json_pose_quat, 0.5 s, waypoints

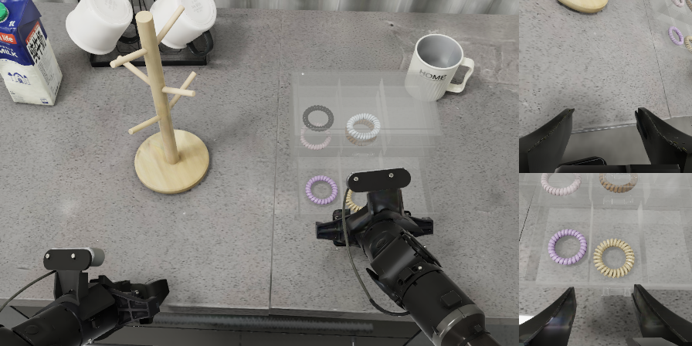R 345 -176 69, 65 3 -76, 7 -100 2, 55. L 217 140 67, 60 -43 -67, -10 -88 47, 55. Camera -7 -33 793, 50 2 -87, 4 -100 0
{"right": {"position": [0.345, -0.176, 0.069], "rotation": [0.002, -0.937, -0.038, -0.348], "gripper": 0.055}, "left": {"position": [0.217, 0.140, 0.067], "rotation": [0.248, 0.914, 0.034, 0.318], "gripper": 0.055}}

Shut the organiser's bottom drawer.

{"right": {"position": [0.329, -0.196, 0.029], "rotation": [0.001, -0.942, -0.011, -0.335], "gripper": 0.056}, "left": {"position": [0.218, 0.140, 0.056], "rotation": [0.241, 0.921, 0.038, 0.303], "gripper": 0.056}}
